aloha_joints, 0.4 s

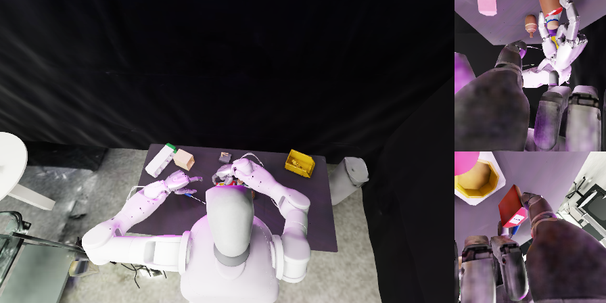R joints 66 -18 13 69 -112 30 19, 406 79 77, -40 23 -89, -69 -71 13, 41, tips -47 -71 199, -46 -124 200, -25 -78 97, -4 -80 91, 14 -84 82. L joints 22 -82 47 110 -106 -31 32, 358 190 201, 18 -64 -74, 70 -44 55, 56, tips -49 70 195, -48 138 196, -22 83 95, -3 85 90, 15 90 78. Camera -93 -1 1357, 50 3 -87, 4 -100 -1
[0.386, -1.430, 0.815, 1.913, -1.843, -0.545, 0.557, 0.58, -0.049, 0.070, 0.195, -0.048, 0.138, 0.196, -0.022, 0.083, 0.095, -0.003, 0.085, 0.090, 0.015, 0.090, 0.078, 1.146, -0.321, 0.234, 1.206, -1.953, 0.528, 0.327, 0.43, -0.047, -0.071, 0.199, -0.046, -0.124, 0.200, -0.025, -0.078, 0.097, -0.004, -0.080, 0.091, 0.014, -0.084, 0.082]

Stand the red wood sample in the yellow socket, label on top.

[0.386, -1.430, 0.815, 1.913, -1.843, -0.545, 0.557, 0.62, -0.049, 0.071, 0.195, -0.048, 0.138, 0.196, -0.022, 0.083, 0.095, -0.003, 0.085, 0.090, 0.015, 0.090, 0.078, 1.229, -0.373, 0.088, 1.332, -2.227, 0.375, 0.350, 0.27, -0.047, -0.070, 0.200, -0.046, -0.124, 0.200, -0.025, -0.078, 0.097, -0.004, -0.080, 0.091, 0.014, -0.085, 0.082]
